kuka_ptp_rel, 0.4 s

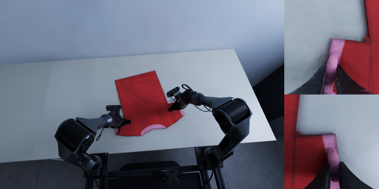R joints 27 107 -48 -12 29 10, 300 -190 19, 18 -4 -98, 41 -91 11, 12. L joints -37 100 -32 22 27 -57, 212 197 18, 16 13 -98, 3 -99 -13, 14. Camera -48 46 897, 45 -1 -89, -6 -100 -2

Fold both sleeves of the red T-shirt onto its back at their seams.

R: PTP_REL {A1 0.01, A2 0.24, A3 -0.40, A4 -0.04, A5 0.41, A6 0.28}
R: GRIP(0.0)
L: PTP_REL {A1 0.21, A2 -0.06, A3 -0.08, A4 -0.55, A5 -0.01, A6 0.67}
L: GRIP(0.0)
